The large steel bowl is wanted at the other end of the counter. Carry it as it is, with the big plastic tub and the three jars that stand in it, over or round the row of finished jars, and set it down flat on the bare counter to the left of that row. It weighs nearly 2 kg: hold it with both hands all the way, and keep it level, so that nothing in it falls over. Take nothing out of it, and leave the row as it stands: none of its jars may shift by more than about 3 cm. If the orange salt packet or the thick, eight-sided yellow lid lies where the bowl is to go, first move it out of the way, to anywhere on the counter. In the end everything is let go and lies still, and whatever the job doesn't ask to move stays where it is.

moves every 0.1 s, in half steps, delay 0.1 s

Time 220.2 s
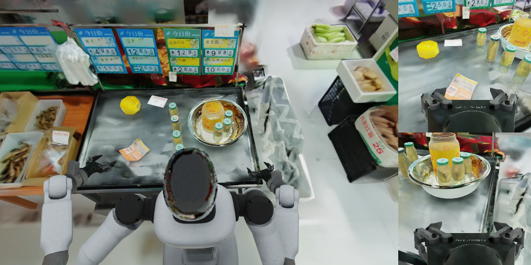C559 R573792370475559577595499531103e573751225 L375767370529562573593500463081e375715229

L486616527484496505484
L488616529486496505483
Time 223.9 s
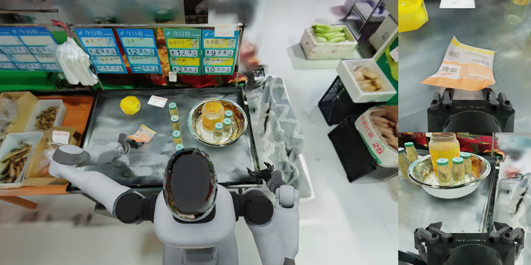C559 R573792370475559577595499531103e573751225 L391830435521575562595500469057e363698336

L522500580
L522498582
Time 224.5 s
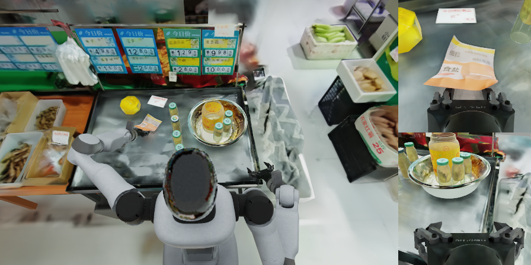C559 R573792370475559577595499531103e573751225 L398830454521575562595500469057e372702349

L496500498
hold
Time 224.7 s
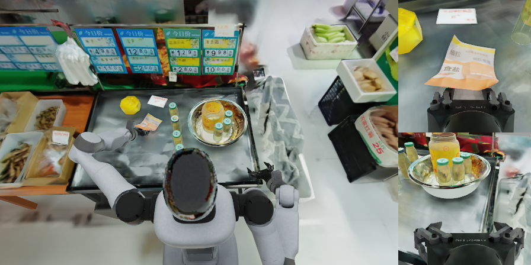C559 R573792370475559577595499531103e573751225 L397830454521575562595500469057e373701350

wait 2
L493484481
L487470461
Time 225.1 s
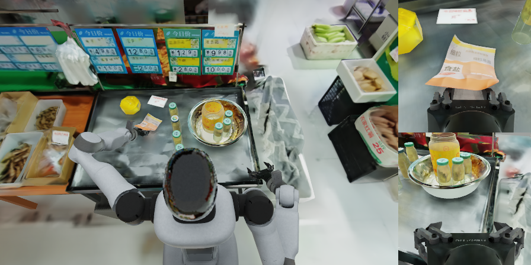C559 R573792370475559577595499531103e573751225 L397829453521575562595500468057e372699349

L483450439
Re527474494 L492436421
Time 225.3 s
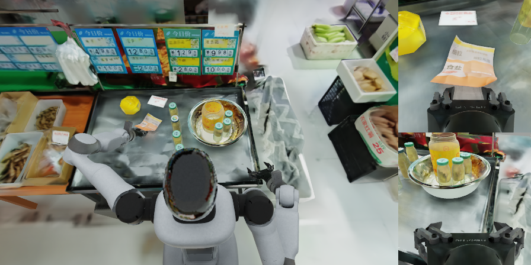C559 R573792370475559577595499531103e573750225 L394823448520575563595501469057e367695343

Re533470492 L522418423498502496500
R498504496 L547408429497504492500
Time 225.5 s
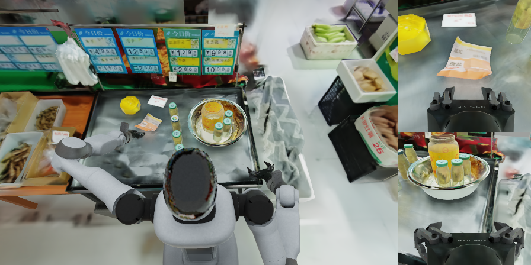C559 R573792370475559577595499531103e575749224 L394815440520575562595500469057e362690334

R505506516498504506495 L570398447499506490500
R512510533497510510495 L577398458499506492500
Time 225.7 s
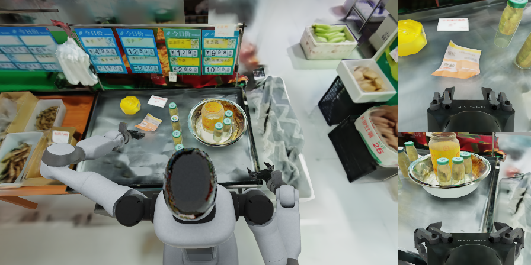C559 R573792371475559577595502530102e576750226 L400804434524575562594497467057e358686325

R518514554495516514489e547524544 L592402473499508490500
R517518563493518517492e556528554 L599404487499508490500e490496469
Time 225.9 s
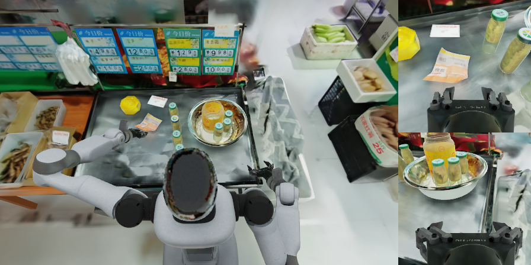C559 R575793376477559577597507524096e579753230 L409794431528575560593494465057e356684319

R517518569493518517488 L606418510499508490500e506490506
R517516573493522519492 L614426531501508488500
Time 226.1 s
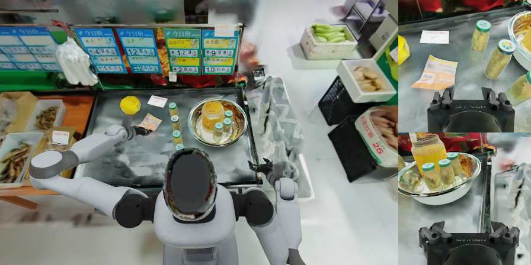C559 R576794384478559578597515517090e586755236 L420785432532574559592490463057e356683320

R513518571489522519489e615468571 L611452548501508488500
R509518569486522521492e596478577 L606468560499508488500
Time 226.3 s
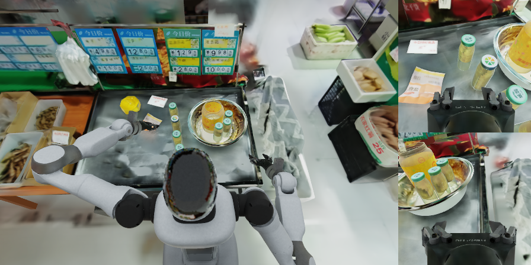C559 R577795392479559578597524507084e596754243 L432779437538572558590485460057e360680326

R507512567486522521490 L599484574499508490500
R505508567488524521493 L596490587501508490500
